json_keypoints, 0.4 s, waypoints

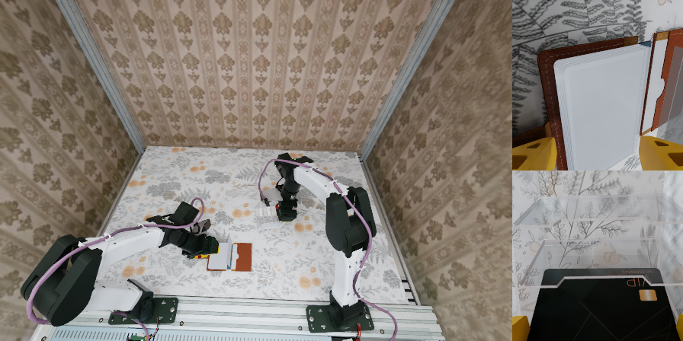R 349 -138 72, -3 13 -99, 99 11 -2, 84. L 179 122 34, -1 -56 -83, 1 -83 56, 48. Camera -116 -40 837, 65 1 -76, 3 -100 1
{"right": {"points": [353.3, -154.1, 190.5, 297.5, -144.3, 72.5, 401.3, -132.6, 70.6]}, "left": {"points": [180.0, 189.3, 133.6, 179.1, 93.9, 53.4, 178.2, 149.9, 15.4]}}

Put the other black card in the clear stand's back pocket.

{"right": {"points": [351.6, -153.9, 188.5, 292.2, -144.7, 70.1, 404.5, -130.8, 69.0]}, "left": {"points": [179.7, 189.3, 133.6, 179.5, 93.4, 53.8, 178.5, 149.6, 15.3]}}
